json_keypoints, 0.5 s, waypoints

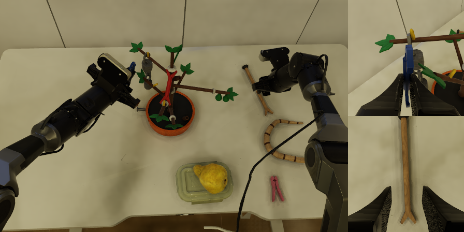R 561 -296 64, 35 12 -93, 27 -96 -3, 39. L 502 101 196, 82 -42 -38, -54 -80 -28, 8. Camera -2 0 855, 50 -2 -86, 1 -100 3
{"right": {"points": [518.9, -310.8, 175.1, 553.5, -267.6, 64.7, 569.3, -324.3, 63.1]}, "left": {"points": [403.2, 151.7, 241.6, 494.5, 89.7, 192.3, 509.6, 112.1, 200.1]}}

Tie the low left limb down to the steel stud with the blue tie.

{"right": {"points": [439.7, -318.3, 220.6, 488.1, -246.5, 132.2, 468.6, -294.8, 102.6]}, "left": {"points": [390.5, 167.0, 267.8, 487.5, 118.6, 215.4, 493.7, 137.5, 213.2]}}
